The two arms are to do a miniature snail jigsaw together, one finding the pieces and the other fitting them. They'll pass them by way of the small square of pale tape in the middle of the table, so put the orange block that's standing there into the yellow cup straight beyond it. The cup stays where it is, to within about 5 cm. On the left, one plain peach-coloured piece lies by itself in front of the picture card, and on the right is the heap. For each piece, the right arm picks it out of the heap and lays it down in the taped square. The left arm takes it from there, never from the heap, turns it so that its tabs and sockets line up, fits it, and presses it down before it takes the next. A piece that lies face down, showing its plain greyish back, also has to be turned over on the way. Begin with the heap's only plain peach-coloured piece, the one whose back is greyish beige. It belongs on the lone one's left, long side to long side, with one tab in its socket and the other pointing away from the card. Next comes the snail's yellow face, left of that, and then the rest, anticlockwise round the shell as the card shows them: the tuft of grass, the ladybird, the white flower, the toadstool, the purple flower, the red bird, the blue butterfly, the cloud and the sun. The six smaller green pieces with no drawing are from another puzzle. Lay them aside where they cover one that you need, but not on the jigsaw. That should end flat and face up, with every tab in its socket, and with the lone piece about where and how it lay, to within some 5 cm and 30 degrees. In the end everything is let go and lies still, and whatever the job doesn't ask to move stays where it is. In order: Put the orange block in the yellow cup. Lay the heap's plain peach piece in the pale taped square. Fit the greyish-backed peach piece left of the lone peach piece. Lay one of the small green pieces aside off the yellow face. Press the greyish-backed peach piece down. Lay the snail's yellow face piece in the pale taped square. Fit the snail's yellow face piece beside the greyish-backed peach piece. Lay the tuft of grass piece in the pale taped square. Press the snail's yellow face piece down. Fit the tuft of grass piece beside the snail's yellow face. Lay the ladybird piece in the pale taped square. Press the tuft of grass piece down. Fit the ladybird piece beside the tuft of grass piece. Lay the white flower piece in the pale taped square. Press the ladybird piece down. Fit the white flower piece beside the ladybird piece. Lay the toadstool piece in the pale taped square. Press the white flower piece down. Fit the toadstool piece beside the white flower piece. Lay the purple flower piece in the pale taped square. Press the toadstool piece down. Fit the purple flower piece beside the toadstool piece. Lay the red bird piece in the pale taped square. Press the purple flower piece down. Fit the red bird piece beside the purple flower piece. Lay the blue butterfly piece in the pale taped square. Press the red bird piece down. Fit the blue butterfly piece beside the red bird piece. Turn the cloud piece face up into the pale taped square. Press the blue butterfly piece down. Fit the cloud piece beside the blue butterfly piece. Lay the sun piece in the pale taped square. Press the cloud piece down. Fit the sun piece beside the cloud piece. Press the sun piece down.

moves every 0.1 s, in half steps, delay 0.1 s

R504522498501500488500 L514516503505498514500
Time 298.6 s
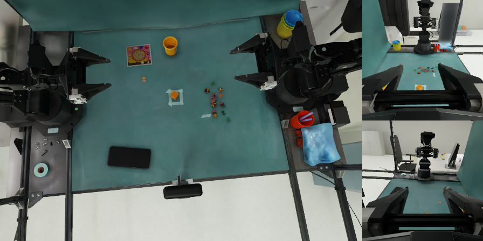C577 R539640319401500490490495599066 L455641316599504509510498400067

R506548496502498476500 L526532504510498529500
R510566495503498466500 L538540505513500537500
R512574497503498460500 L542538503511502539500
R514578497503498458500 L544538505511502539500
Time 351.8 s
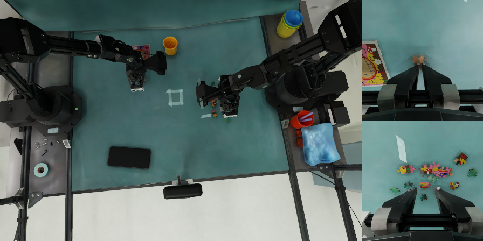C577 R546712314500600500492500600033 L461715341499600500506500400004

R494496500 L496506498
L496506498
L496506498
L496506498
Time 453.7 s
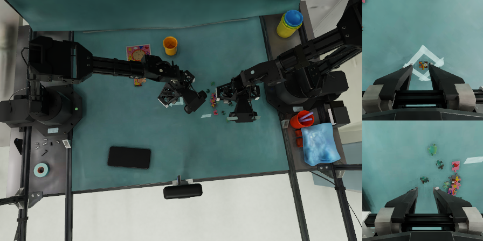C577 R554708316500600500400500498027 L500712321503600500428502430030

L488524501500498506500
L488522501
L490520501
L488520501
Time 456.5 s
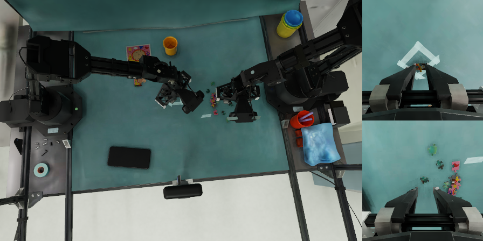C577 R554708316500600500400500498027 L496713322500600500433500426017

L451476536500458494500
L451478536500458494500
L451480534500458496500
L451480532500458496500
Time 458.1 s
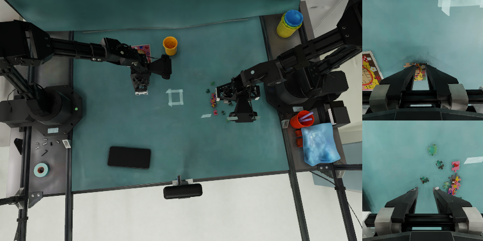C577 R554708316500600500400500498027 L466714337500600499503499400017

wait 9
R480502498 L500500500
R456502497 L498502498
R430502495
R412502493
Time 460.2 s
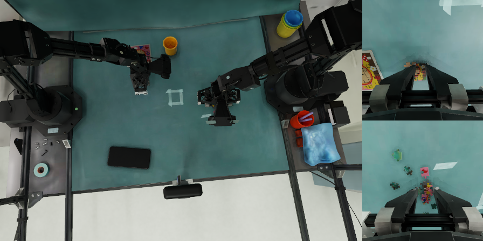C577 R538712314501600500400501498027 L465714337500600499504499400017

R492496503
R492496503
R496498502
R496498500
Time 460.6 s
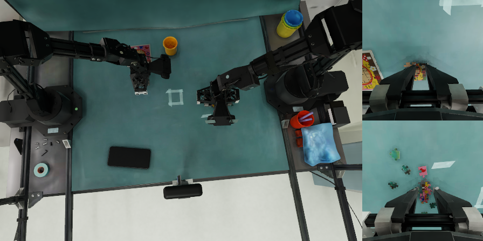C577 R537712314500600500400500498027 L465714337500600499504499400017

hold
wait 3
R500508500
R500518502 L502502500
R500520500
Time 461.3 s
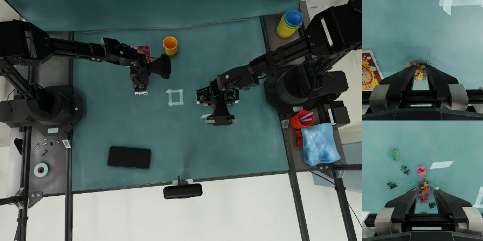C577 R536712314499600500400499498027 L465714337500600499504499400017

R502518502
R504512502
R506508502
R508506503 L498504498
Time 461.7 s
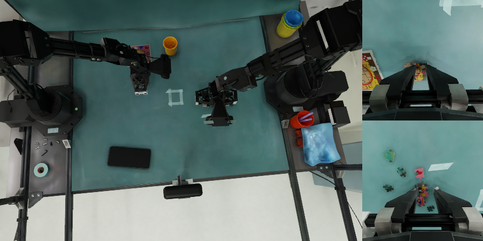C577 R535714314499600500400499498027 L466714337500600499504499400017

R506504502
R508504503
R508504503
R508504503
R506502502
R504502502
R504502500
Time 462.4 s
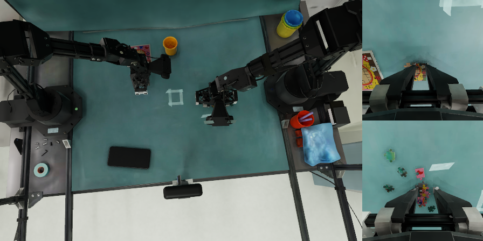C577 R536715314499600500400499498027 L466714337501600499504499400017

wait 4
R502500500500498498486
R500500498500498498486
R500500500500500500492
R498500500
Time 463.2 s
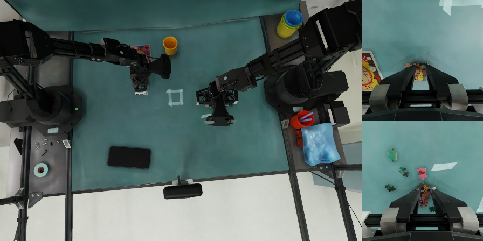C577 R537715314500600500400500498017 L466714337500600499504499400017

R496498500
hold
R498492500500498500507
R496486498
R498474500
R492460497
R490458497
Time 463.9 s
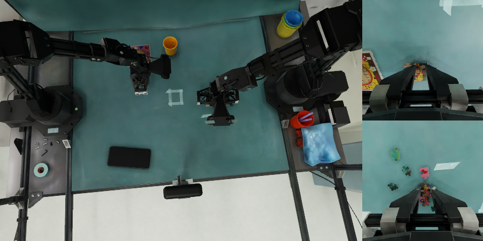C577 R538714315502600501400502498017 L466714337500600499504499400017

R488460499498500506500
R488470499
R488478499
R490484499
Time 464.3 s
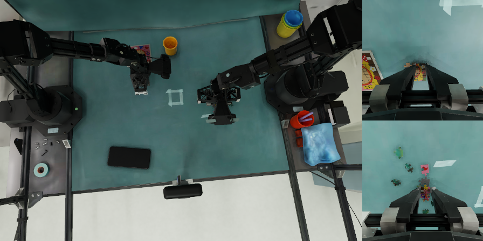C577 R538710314502600500400502497017 L466714337500600499504499400017

R488486499
R488486499
R490488499
R490490499
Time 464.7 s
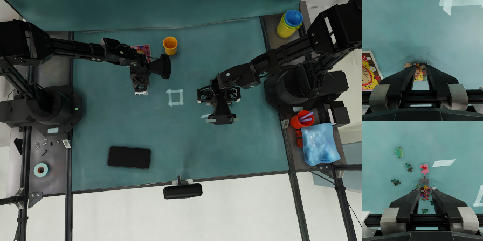C577 R537709314501600500400501497017 L465714337500600499504499400017

R494494500
R496498500
hold
hold
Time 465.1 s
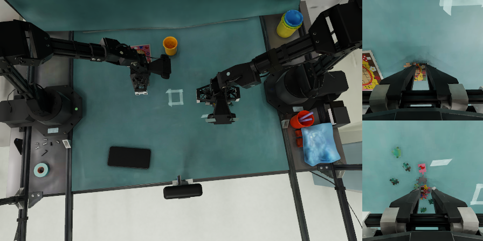C577 R537708314500600500400500497017 L465714337500600499504499400017

hold
hold
hold
hold
L500500500
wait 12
L500500500500500500514
L500500500500500500505
hold
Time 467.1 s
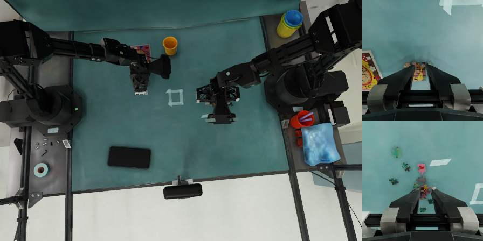C577 R536708314500600499400500497017 L465714337500600499504499400024

hold
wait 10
L500490500
L498484500
L482474503502494496500
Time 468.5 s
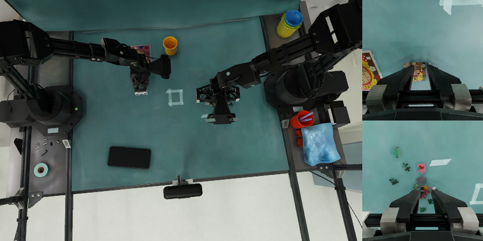C577 R536708314500600499400500497017 L465714337499600499504499400023

L467466506505488490500
L449470510505480482500
L441478516508472477500
L436484519508468473500
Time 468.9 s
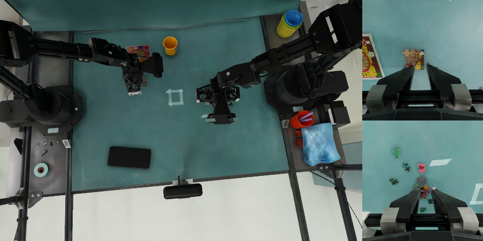C577 R536708314500600499400500497017 L457710337507600502514501401023

L437488517508468473500
L437492515508468475500
L439494515506468474500
L451494512506472478500
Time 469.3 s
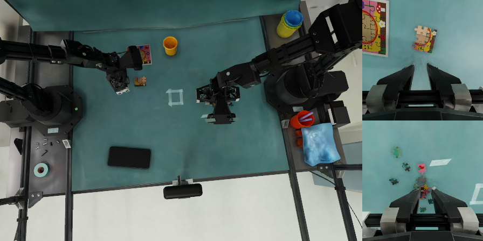C577 R536708314500600499400500497017 L448709339520598508530502404023

L457498511503476484500
L477498508503486490500
L487500507500492496500
L496502506
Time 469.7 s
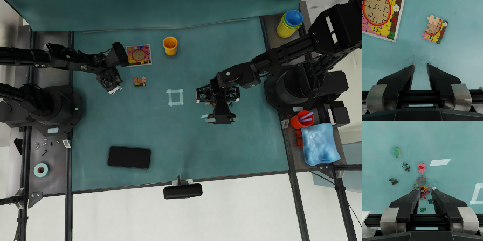C577 R536708314500600499400500497017 L442708340528595513540501408023

L496502506
L498500506
L496500506
L498500506
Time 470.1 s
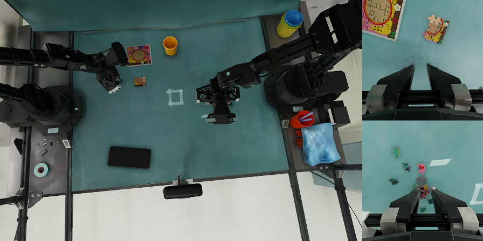C577 R536708314500600499400500497017 L441708340528595513541500409023

hold
hold
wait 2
L500492498
L500484498
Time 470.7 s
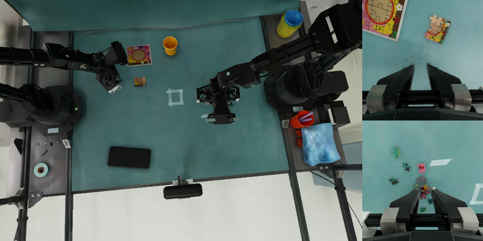C577 R536708314500600499400500497017 L441708340528595513542500409023

L522478498500508504484
L544476497497514508484
L563484495497524516492
L569492491494530524500
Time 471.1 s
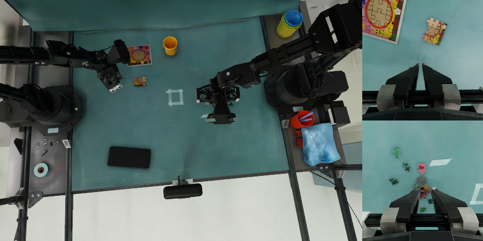C577 R536708314500600499400500497017 L444705340524596510538500408005

L573498490494532526500
L575500490494532528500
L575504490494530526500
L575508492492530525500
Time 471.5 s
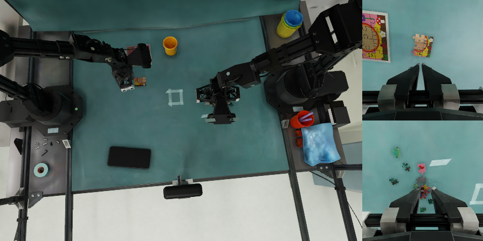C577 R536708314500600499400500497017 L455706339509600503521501402004

L563514493497520516500
L547520494500512506500
L531518494500506500500
L520516496
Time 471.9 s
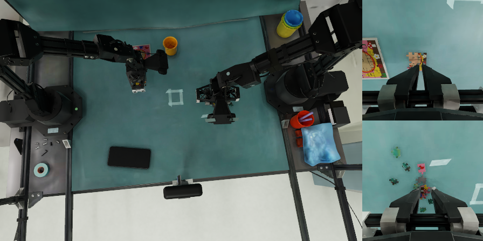C577 R536708314500600499400500497017 L463709338499600500510500401004

L514508499
L514498497
L514494497
L512494497
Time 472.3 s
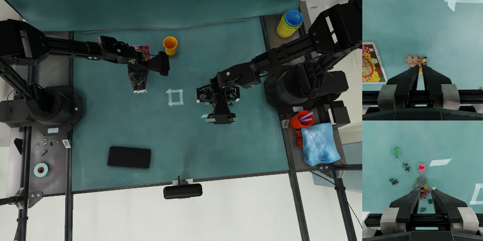C577 R536708314500600499400500497017 L464712338499600499510499400004

L512494497
L512494497
L510494497
L508496499
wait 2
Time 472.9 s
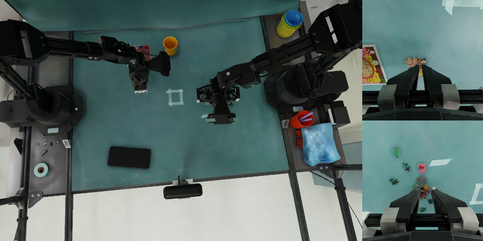C577 R536708314500600499400500497017 L465711338500600500509500400004

hold
L502506500
L504514500
L502518502
L502516500
L500510500
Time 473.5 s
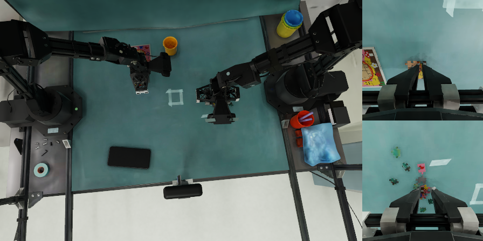C577 R536708314500600499400500497017 L466713338500600500509500400004

L498506498
L498504500
hold
L496502500
hold
L494510500
L492516497500500504500
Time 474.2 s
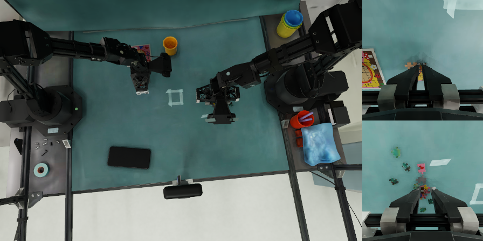C577 R536708314500600499400500497017 L466714338500600500509500400004

L490514497
L490510497
L492508497
L492508497
L490508497
L490506497
L490508497
L492506497
L492506497
L492506497
L492506497
L492506497
L492506497
L492506497
L494506498
L492506497
L492506497
L492508495
L494506498
L492506497
L492506497
L494500498
L498490500500500498500
L504480500500500496500
L506474502502500494500
R480500504500518500500 L498472504503496490527
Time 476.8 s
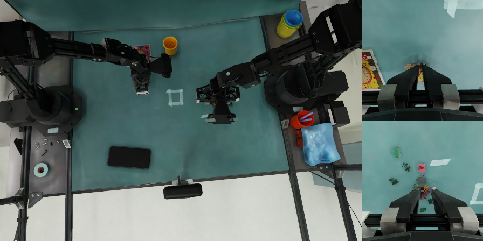C577 R536708314500600499400500497017 L466715338500600500508500400004

R459502509500534500500 L490472503503494488527
R425504516500556502500 L469474506505486482516
R404504521500572502500 L449476510506478478500
R386502523500584502500 L433474517508470473500
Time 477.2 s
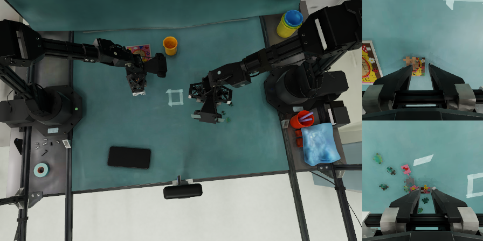C577 R528709316500600499403500523017 L462712337505600502512501401030

R380504525500586502500 L422478518508466471500
R386502521500578502500 L423480516508466469500
R400500520500566502500 L427482514508468471500
R421502516500548502500 L443484514506472476500
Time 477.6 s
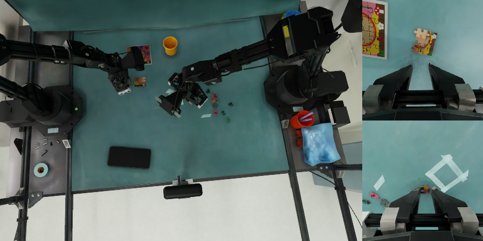C577 R508711320500600499427500568017 L448710339520598508530502405030

R435502513502534504500 L455488511503478482500
R457504507502518504500 L475492508503486488500
R474504504500508504500 L489494507502492494500
R486502503 L500496506500496496500
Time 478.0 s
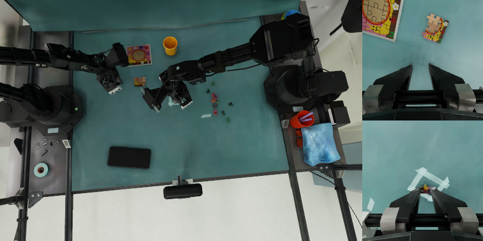C577 R499713321500600499442500581017 L441709340527595512540500408030

R490498501 L500496506
R494496502 L498498506
R494496500502500502500 L500498506
R496498500 L500496504
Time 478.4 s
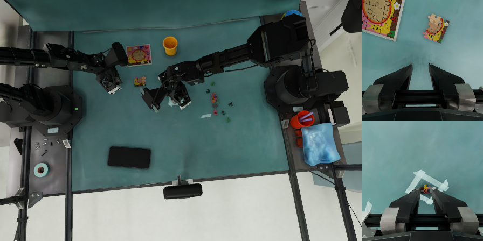C577 R498715322500600499442501582017 L441708340528595512541500409030

R496496498
R496494498500500502500
R496496498
hold
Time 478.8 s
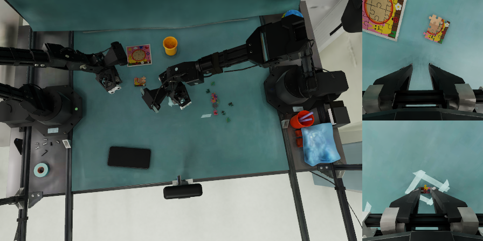C577 R498716322501600500443501582017 L441708340528595513541500409030

hold
R496496498
R498496498
R496496500
R498498498
R498496500
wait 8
R500498500500500498514
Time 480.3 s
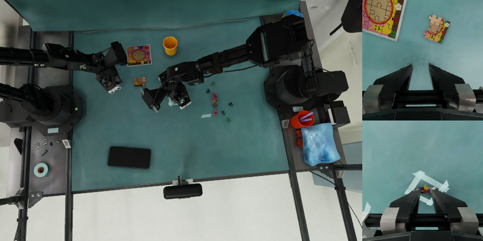C577 R498716322500600499443500582017 L441708340528595513541500409030

R500498498500500498507
hold
hold
R496498500
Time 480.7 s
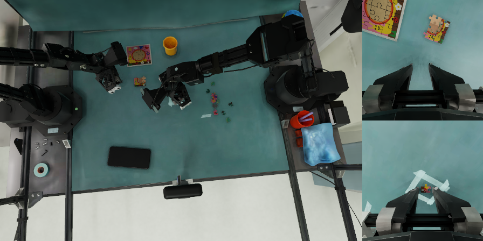C577 R498715322501600500443501582025 L441708340528595513541500409030

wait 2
R498494500500500502500
R494486500500500504500
R492476499500500506500
R490470499499500508500
R498466502499502508500
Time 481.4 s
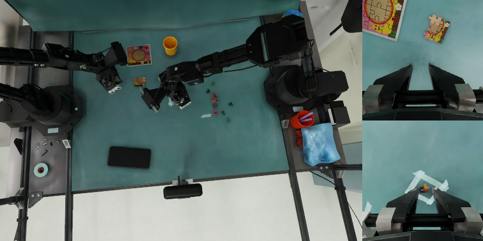C577 R498715322500600500443501582025 L441708340528595513541500409030

R510468499500504506500
R542478501500512502509
R570486499500518500509
R600490500500526500505 L521488494498500502500
